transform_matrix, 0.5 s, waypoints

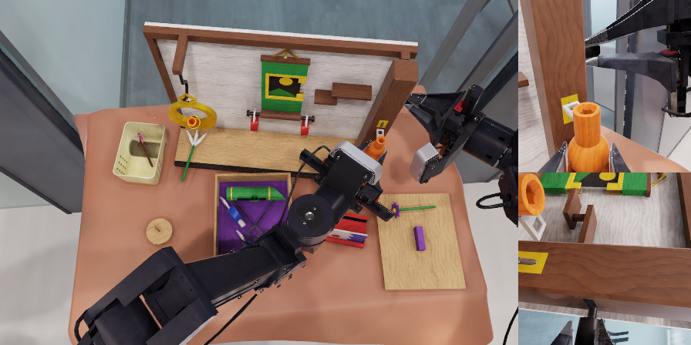R 467 -250 230, 67 72 -17, 12 11 99, 16. L 405 -191 176, 75 -67 0, -67 -75 0, 26. Camera 126 -3 813, 37 0 -93, -3 -100 -1
right matrix: -0.732 0.123 0.670 0.467 0.681 0.113 0.723 -0.250 0.013 0.986 -0.166 0.230; gripper: 0.016
left matrix: 0.000 -0.666 0.746 0.405 0.001 -0.746 -0.666 -0.191 1.000 0.001 0.000 0.176; gripper: 0.026

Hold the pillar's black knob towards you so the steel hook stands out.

right matrix: -0.732 0.121 0.671 0.452 0.682 0.114 0.723 -0.247 0.011 0.986 -0.166 0.230; gripper: 0.000
left matrix: 0.008 -0.671 0.741 0.412 0.001 -0.741 -0.671 -0.199 1.000 0.006 -0.005 0.175; gripper: 0.000
